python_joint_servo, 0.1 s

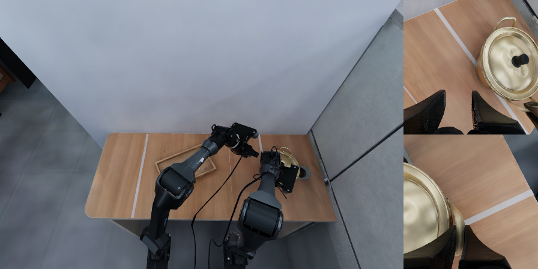R joints -21 89 -54 -19 57 106, 243 -308 94, -1 -30 -95, -90 41 -12, 10. L joints -38 114 -96 -24 53 8, 362 -193 142, 16 -51 -85, -58 -74 34, 32. Camera -101 -31 955, 56 4 -83, 5 -100 -1
right.servo_j([-0.367, 1.553, -0.950, -0.335, 0.994, 1.856])
right.gripper.move(0.010)
left.servo_j([-0.658, 1.993, -1.676, -0.411, 0.922, 0.133])
left.gripper.move(0.032)

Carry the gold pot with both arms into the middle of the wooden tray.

right.servo_j([-0.424, 1.547, -0.956, -0.314, 0.984, 1.658])
right.gripper.move(0.005)
